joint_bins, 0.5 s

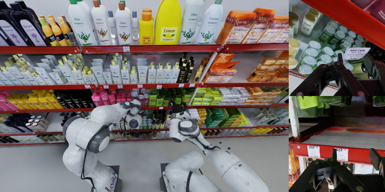R joints 25 -63 -28 -171 -141 141 120, 446 -319 581, 96 -27 0, 27 96 0, 60. L joints -33 4 5 -138 112 168 16, 486 -16 297, 67 -14 -73, 28 -86 42, 43. Camera -129 -18 1276, 66 -4 -75, -4 -100 1

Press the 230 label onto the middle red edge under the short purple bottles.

128 129 128 128 128 128 128 173 128 133 131 138 136 139 162 81
